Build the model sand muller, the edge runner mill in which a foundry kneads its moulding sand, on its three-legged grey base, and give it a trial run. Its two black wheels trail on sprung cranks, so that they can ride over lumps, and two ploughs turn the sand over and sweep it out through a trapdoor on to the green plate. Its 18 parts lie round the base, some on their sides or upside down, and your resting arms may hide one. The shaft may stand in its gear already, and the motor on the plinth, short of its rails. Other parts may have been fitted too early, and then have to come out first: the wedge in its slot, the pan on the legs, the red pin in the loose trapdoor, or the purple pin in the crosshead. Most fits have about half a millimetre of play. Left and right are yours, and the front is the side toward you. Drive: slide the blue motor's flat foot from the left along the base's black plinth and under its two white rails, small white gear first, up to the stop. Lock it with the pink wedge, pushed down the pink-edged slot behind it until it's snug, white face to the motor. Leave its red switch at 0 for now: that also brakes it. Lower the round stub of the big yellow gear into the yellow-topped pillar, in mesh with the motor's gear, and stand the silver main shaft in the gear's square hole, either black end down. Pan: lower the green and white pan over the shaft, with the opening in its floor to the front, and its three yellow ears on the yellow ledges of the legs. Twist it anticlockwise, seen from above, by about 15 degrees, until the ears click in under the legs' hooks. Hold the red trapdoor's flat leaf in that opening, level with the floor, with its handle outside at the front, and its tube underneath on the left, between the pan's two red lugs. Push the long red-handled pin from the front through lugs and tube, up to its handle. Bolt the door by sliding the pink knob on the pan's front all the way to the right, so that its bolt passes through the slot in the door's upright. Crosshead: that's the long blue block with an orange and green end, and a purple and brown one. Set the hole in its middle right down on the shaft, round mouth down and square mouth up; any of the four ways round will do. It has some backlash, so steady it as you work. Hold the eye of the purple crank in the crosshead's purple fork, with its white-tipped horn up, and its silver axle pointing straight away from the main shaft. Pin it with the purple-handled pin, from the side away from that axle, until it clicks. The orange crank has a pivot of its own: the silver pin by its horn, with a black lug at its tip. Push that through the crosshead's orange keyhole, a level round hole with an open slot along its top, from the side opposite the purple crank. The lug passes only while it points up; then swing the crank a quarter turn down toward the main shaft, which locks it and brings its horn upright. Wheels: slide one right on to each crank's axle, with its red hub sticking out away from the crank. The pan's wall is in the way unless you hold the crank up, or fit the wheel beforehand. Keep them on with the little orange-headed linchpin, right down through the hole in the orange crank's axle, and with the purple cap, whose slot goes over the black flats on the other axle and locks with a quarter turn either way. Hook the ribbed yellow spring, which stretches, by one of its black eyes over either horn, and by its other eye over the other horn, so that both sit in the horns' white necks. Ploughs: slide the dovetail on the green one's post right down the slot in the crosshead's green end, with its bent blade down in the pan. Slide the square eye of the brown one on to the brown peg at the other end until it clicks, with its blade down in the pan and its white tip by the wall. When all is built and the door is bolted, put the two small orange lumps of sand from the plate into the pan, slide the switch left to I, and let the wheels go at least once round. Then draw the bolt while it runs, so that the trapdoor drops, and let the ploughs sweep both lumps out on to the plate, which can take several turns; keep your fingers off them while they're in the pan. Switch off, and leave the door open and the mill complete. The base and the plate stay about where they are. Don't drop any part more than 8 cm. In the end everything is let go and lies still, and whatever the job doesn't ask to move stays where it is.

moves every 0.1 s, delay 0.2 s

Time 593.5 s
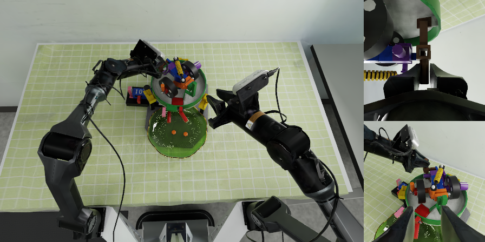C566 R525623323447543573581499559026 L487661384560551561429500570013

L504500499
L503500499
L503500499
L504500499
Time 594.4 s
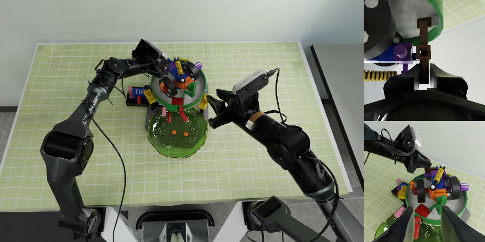C566 R525623323447543573581499559026 L488661384560552561429500570013

L501500503499508502490
L502500503499511502490
L502499503499512502490
L501499502500508501490
L500500500500505501490
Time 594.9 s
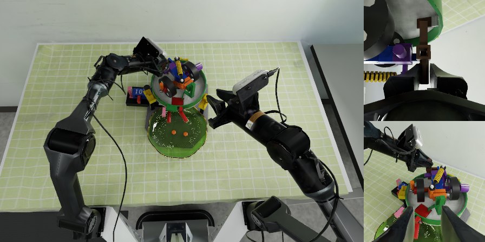C566 R525623323447543573581499559026 L489661385564553556434500575013

hold
L498500499
L498499500
L498500500
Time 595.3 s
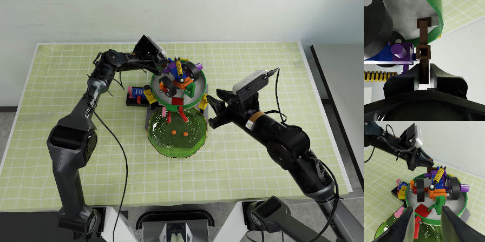C566 R525623323447543573581499559026 L490661386566554552438500578013

L498499500
hold
hold
hold
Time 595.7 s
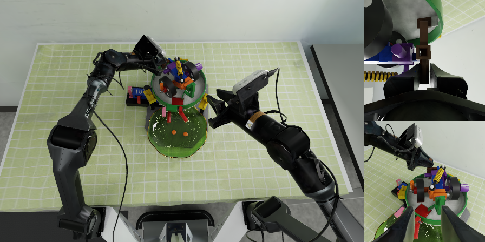C566 R525623323447543573581499559026 L490661386567554552439500579013

L499500500502499498490
L500500501503498496490
L502500501503498496490
L503499503502497496490
L504499503501498497490
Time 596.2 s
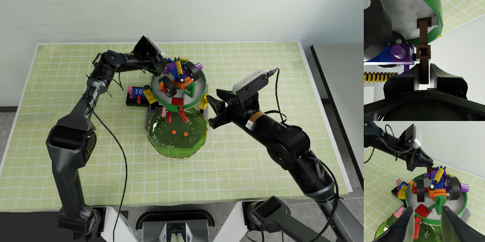C566 R525623323447543573581499559026 L490662386568552552439499579013

L506499503
L507499504
L509499505
L510499506
